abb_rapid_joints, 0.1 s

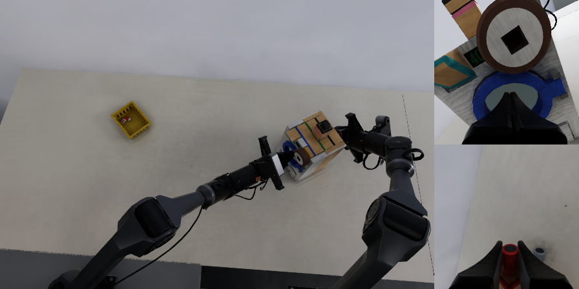R joints -23 128 -89 57 44 -6, 509 -403 79, 61 36 -70, -59 -38 -71, 17. L joints -48 144 -97 15 -37 21, 410 -240 116, 51 -85 -12, -77 -39 -50, 0. Camera 71 -36 966, 39 2 -92, 6 -100 0
T_ROB_R: MoveAbsJ [-23.4,128.0,-89.5,57.1,44.4,-5.6], vmax, fine, tool0;
T_ROB_R: g_MoveTo 17.1;
T_ROB_L: MoveAbsJ [-48.0,144.4,-97.2,14.7,-37.3,20.5], vmax, fine, tool0;
T_ROB_L: g_MoveTo 0.0;

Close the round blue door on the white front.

T_ROB_R: MoveAbsJ [-22.2,128.7,-91.7,55.8,44.9,-2.6], vmax, fine, tool0;
T_ROB_R: g_MoveTo 0.0;
T_ROB_L: MoveAbsJ [-48.3,145.0,-97.5,15.4,-36.5,19.8], vmax, fine, tool0;
